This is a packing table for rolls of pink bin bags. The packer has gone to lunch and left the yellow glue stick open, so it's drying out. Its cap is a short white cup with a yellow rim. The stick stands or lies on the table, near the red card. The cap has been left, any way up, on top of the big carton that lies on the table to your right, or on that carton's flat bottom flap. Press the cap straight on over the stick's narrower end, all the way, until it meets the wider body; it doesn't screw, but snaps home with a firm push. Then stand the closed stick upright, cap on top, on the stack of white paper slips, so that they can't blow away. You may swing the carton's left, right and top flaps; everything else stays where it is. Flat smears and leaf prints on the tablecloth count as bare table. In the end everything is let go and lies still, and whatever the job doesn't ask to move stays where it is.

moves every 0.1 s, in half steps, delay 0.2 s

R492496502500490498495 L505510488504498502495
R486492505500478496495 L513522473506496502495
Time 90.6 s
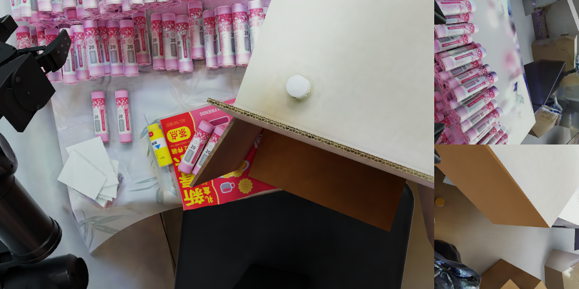C608 R560655248474581552591503541104e551636151 L374656296522559577596499473105e379651184

R476488509498466494490 L520540453506494502489
R473486513496458492492 L521546443506490504491
R465480520496450494487e573452526 L526556431502484500485e556496393
R461474524496444496490e582442538 L530558424498482498489e554484389
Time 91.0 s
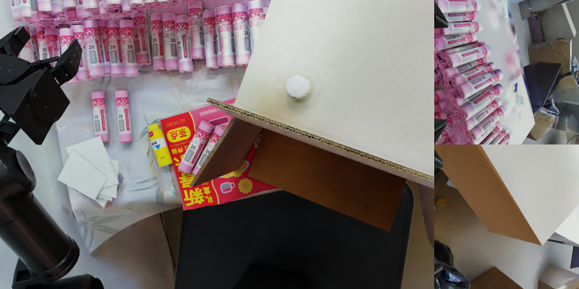C608 R555653250466583544580500560095e558632154 L377662289517556581597502478095e388652171

R465468526496444494485 L532560418494480496483
R462466530496442498490 L536560418490478493488
R450462539498442502484 L536558416485478491483
R444460543500444506489e563434585 L533554414483478489488
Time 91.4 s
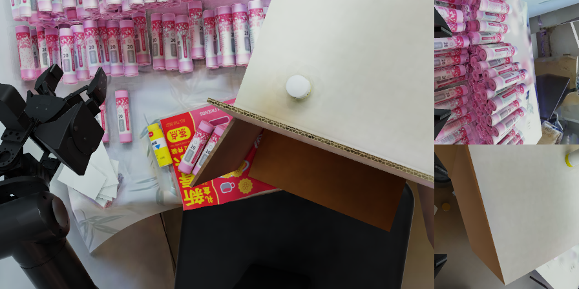C608 R548647254454584528554501584082e570624161 L382673276507557582600500491080e398650154

R432458544503444510490e557428587 L533552412481478489493
R430460542503444512495 L533550412479478489500
R412466543503446520500 L537544414477480487500
R400468543505450524500 L537542412475480487500
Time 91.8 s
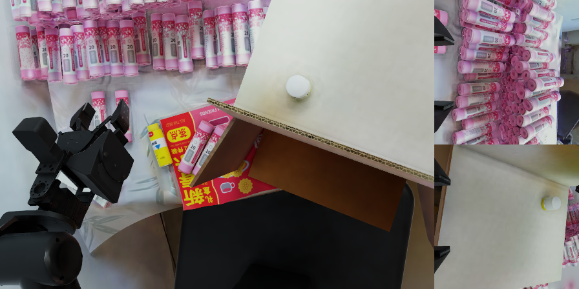C608 R534639262441581506515503599067e580613178 L388683259498566575599493509067e399643138

R384482536503454528500e488492605 L537538410473480489500
R371490531500454532500e462524606 L541536410472480492500
R383506520495464528500 L540534422472484492500e493478474
R391514514495472524500 L538534432474486491500e493484484
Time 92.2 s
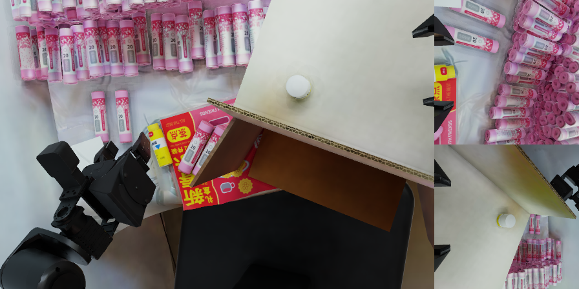C608 R513635268429568485480501598066e579611196 L395692242493579561596489526067e400636129

R422518502495482516500 L524534459482490497500
R444520495497490510500 L517534481490494497500
R474512497e501494510 L508520496e486504505
R490504499e508484506 L502508500e482502503
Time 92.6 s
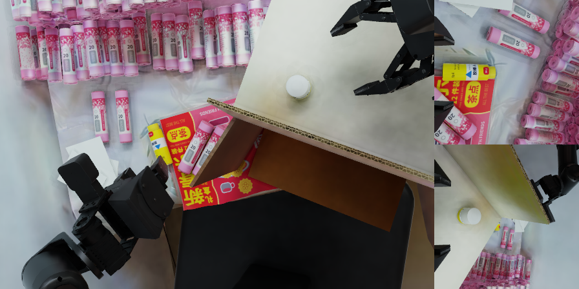C608 R494638270423556470463500593066e570619209 L401699230491588547593490537067e399633126

R504500502
hold
hold
hold
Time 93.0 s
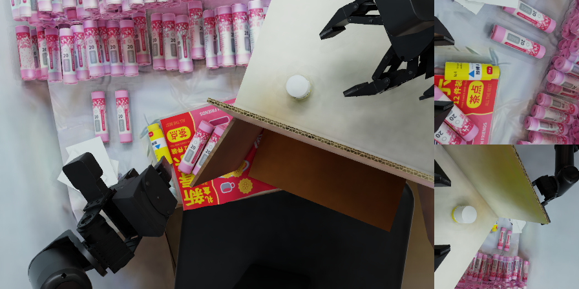C608 R493638270423556469462499593066e570619210 L402699230491588547592489537067e398634127

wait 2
R490508495500494500495 L498512504500502500495
R477516489500490500495 L497524510500502500495
R465524484498488500490 L495534516500502502489
R461526480498490500492e493500514 L495538520500502500491e451516525
R459528480500494500492e498498508 L497542522498502500491e441516529
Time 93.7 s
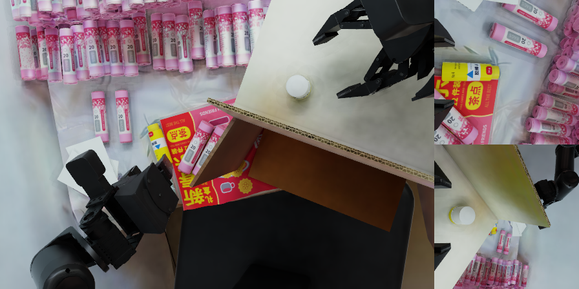C608 R489641268425556465458500591060e568620211 L401704232491588547593490536061e395635129

R463528478500496498495 L495544520498500500495
R469524480 L499536518
R473520483 L497530514e467508520
R481516489 L499520510e457502516
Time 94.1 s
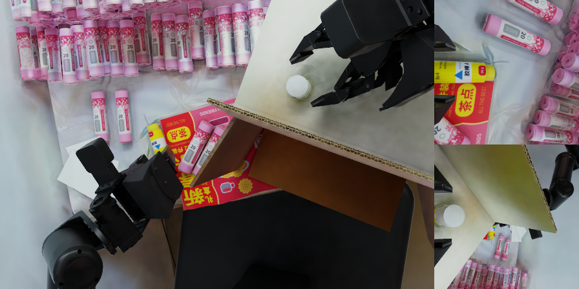C608 R482646265426556463455500589052e567621212 L400711236492588547593490536052e388638134

R485510491 L500514504
R492506494500500500460 L504506502500502500460
R496504496500500500460e504494502 L500502502500500500460e490500503
R498502498500500500470e504492502 L500500502500500500470
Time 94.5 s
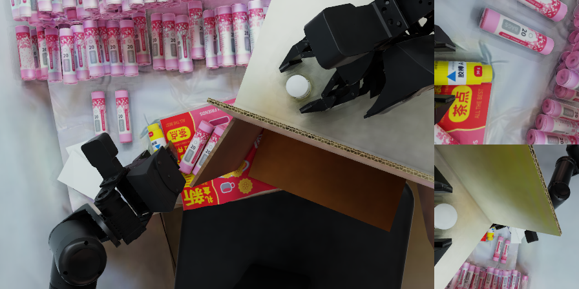C608 R479648263426556463455500589047e566622212 L400714238492588547593490536047e384639136

R502500498500498500485 L500502500500500500484
R500500500500500500485 L502500500500500500484
R500500500500500500485 L500500498500500500484
hold
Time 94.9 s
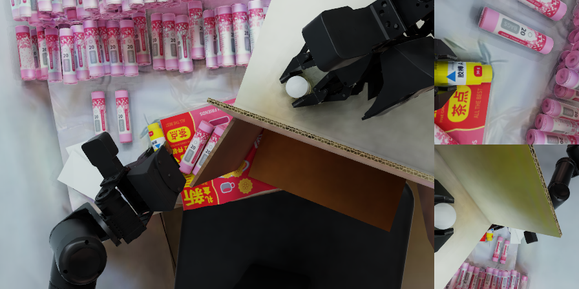C608 R479648263426556463455500589028e567621213 L400714238491588547593490536028e383639136

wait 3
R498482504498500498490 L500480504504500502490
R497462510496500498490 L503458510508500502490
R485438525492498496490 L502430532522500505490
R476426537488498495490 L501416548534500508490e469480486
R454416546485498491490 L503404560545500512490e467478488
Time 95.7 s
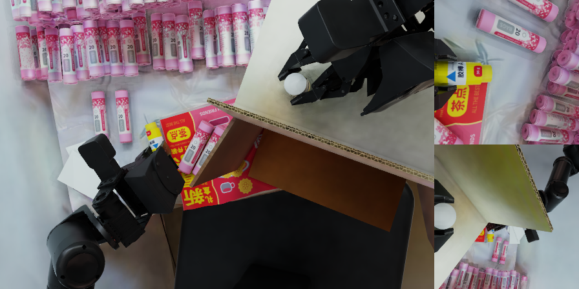C608 R478643265427556460455505589028e564619218 L400707241489584553593490535028e381637135

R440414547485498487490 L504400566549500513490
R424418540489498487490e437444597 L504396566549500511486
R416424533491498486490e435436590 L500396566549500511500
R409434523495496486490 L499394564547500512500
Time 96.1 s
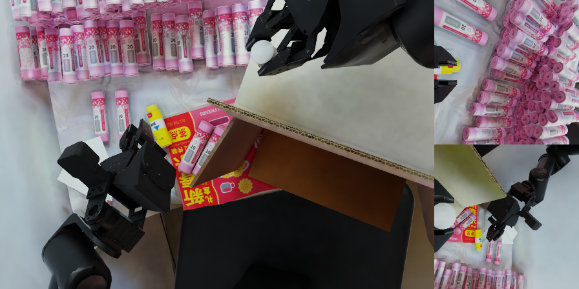C608 R468627273431556454456519588028e555614232 L399687254482561577594487532013e378635133

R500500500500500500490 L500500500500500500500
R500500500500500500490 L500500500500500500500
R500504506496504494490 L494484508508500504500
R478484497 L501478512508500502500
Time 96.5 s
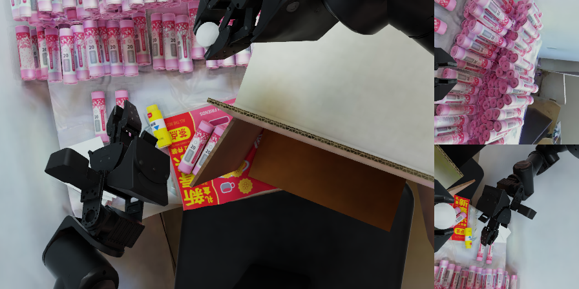C608 R460622275434558452456522587028e548608241 L398678259480549585594487530013e378635133

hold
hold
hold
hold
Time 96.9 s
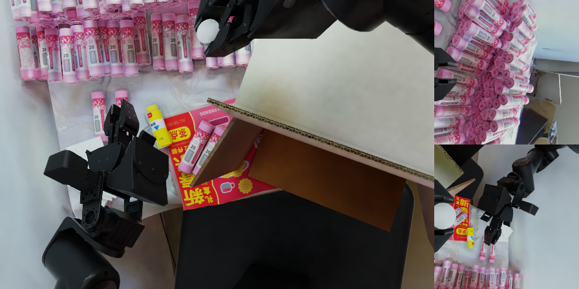C608 R459621276435558452456523587028e547608241 L398676260479546586594487530013e378635133

L498508498496494494510
L498518492489490489510
L497530480481488483526
L496536470475488479521e500502502
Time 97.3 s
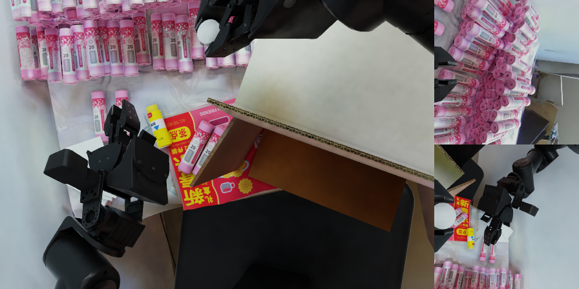C608 R459621276435559452456523587028e547608241 L398678259478549585593485533017e378635133

L494544456465492480539e484496503
L493550446459498482529
L497546444458506492519
L501542446458510500506
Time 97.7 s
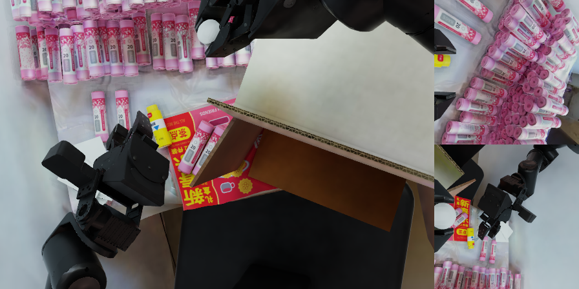C608 R459621276435559452456523587028e547608241 L398687251482569570588480542053e379635134

L512534461464514506500
L521532473469514512500e488528547
L517534489480510509500e492524544
L514534503490508505500
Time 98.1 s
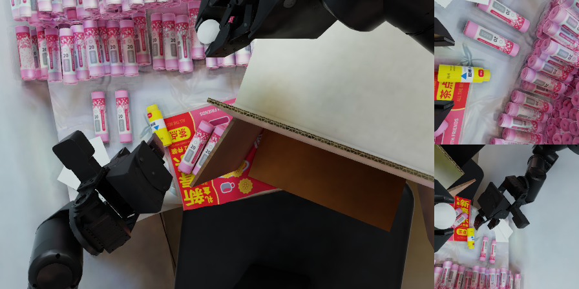C608 R459621276435559452456523587028e547608241 L400696240484587546592496539065e377638139

L504524504494504504500
L502510502
hold
hold
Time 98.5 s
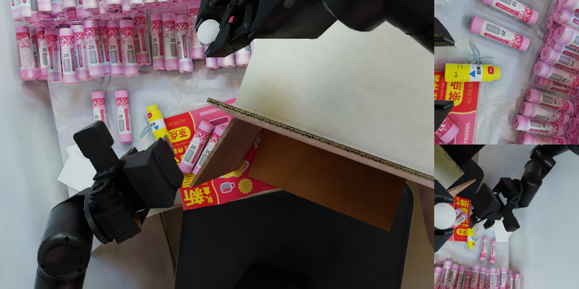C608 R459621276435559452456523587028e547608241 L402700241483589543593500536065e376641144

hold
L498516508500500500494
L495532518500500500494
L493546524500498498488
L491554526500498498491
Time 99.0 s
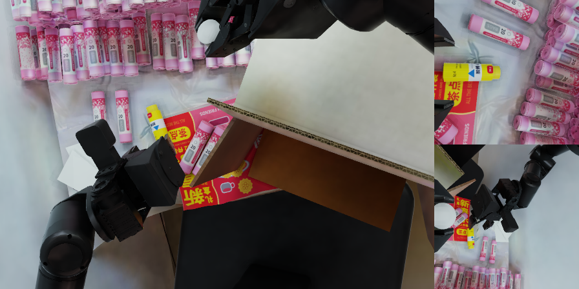C608 R459621276435559452456523587028e547608241 L402702242483589543594500535063e376642145

L491548522498500500494
L493540518
L497526514
L496518508
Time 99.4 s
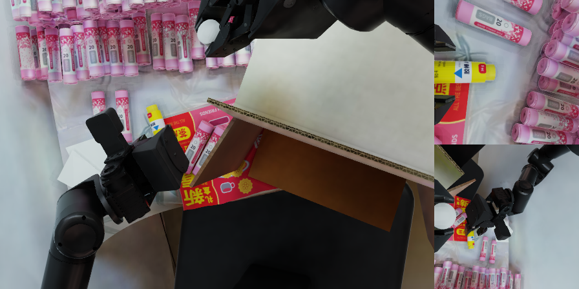C608 R459621276435559452456523587028e547608241 L400712247484589542593500536053e376644149

L498508504502498500460
L500504502502498500460
L502502500500500498469e490498503
L502502498498500498484e490498505
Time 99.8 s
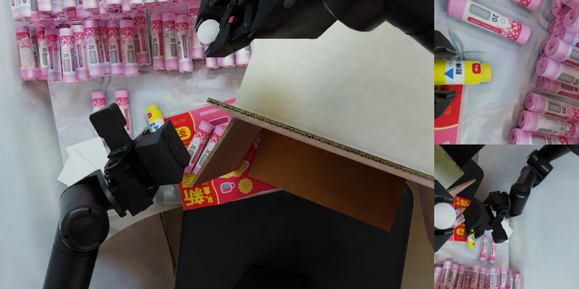C608 R459621276435559452456523587028e547608241 L399714248483589543593501536028e376645151

L502502498498500500484
L502502498500500500484
hold
hold
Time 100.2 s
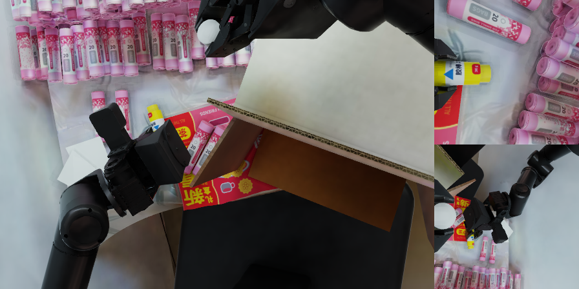C608 R459621276435559452456523587028e547608241 L399714248483589543593500536028e375645152

hold
hold
R488496501 L500480504504500500490
R478492501500496498490 L501458510508498500490
R462486502502492496490 L498432532524496501490
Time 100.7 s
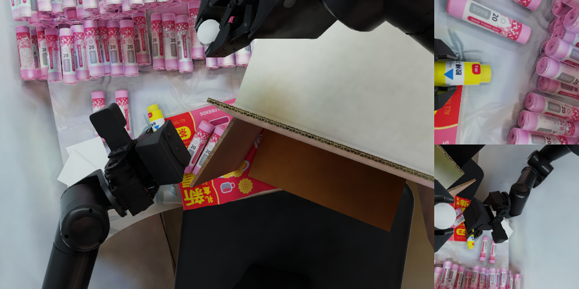C608 R458621276435559452456523587028e546607242 L400714248483589543593500536028e375644151

R454482502502492496490e468462532 L495418550536496500490
R444476501504490496490e460454534 L499412556546498502490
R442476505506488494490 L501408560552498503490
R436476503504486496490 L505408554552500503490
